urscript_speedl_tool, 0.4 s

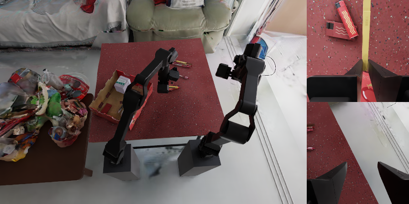R 397 658 509, 20 86 46, 92 -1 -39, 50. L 49 792 560, 3 100 1, -6 2 -100, 6. Camera 879, -1 87 49, 100 1 0

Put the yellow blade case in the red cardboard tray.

speedl(in_tool([0.000, 0.000, 0.000, 0.00, 0.00, 0.00]), a=5) # right
rq_move(104) # right
speedl(in_tool([-0.225, 0.030, -0.150, 0.09, -0.01, 0.42]), a=5) # left
rq_move(255) # left
